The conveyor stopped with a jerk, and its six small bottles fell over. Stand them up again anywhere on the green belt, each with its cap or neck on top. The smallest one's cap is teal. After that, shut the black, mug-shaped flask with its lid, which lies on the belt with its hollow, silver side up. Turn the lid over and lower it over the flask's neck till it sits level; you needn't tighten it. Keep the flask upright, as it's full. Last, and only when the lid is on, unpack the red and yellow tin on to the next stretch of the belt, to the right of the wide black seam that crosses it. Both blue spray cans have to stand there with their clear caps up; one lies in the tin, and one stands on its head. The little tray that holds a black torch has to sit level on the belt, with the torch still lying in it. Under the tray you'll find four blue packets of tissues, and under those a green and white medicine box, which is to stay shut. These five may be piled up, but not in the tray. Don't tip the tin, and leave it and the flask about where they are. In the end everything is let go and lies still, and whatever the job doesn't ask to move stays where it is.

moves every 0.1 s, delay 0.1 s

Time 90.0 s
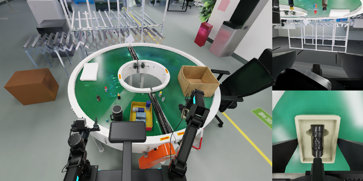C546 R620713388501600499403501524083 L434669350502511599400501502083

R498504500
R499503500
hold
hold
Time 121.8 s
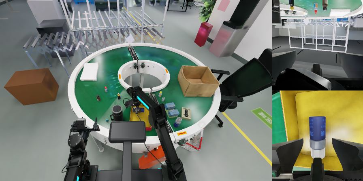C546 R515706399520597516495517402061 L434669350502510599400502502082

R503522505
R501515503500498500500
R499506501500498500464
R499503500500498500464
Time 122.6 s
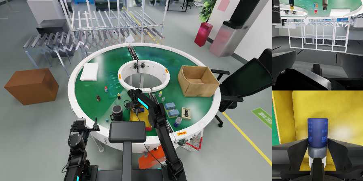C546 R516713400520597516497517402040 L434669350502510599400502502082

R500495499
R500489499
R504474501501500502490
R509461503502501504490
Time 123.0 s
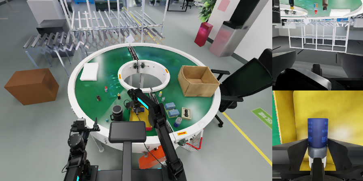C546 R516711400520597515497516401040 L434669350502510599400502502082

R522451515507503509490
R533448527511505513490
R544454539516507516490
R546461547519507519490
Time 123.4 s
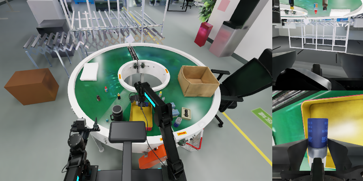C546 R525695407510597522490523403040 L434669350502510599400502502082

R546467553522505521490
R545472555524504521490
R547476555525503522490
R547477555527502522490
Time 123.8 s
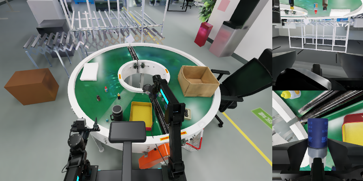C546 R545686426489589545471540413040 L434669350502510599400502502082

R550482554528502525490
R553488552529502526490
R551498542525504533490
R549502534521504539490
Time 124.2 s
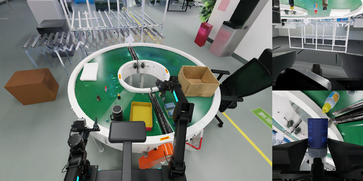C546 R567683445467563570450552430040 L434669350502510599400502502082

R543512521513503545490
R538520511507502549490
R528522503502501542490
R520520499501499533490
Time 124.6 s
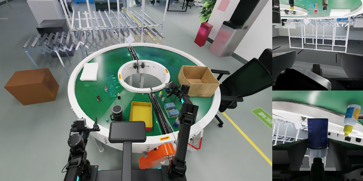C546 R586696452448532579423522440040 L434669350502510599400502502082

R507511500501498518490
R500505501502498508490
R497497502503498502490
R497493502504499500490
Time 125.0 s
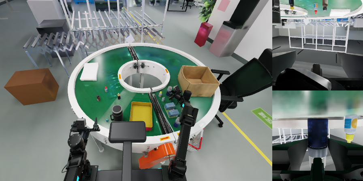C546 R590704451442521579420502441040 L434669350502510599400502502082

R498493501503499499490
R498493501
R498494501
R498494501
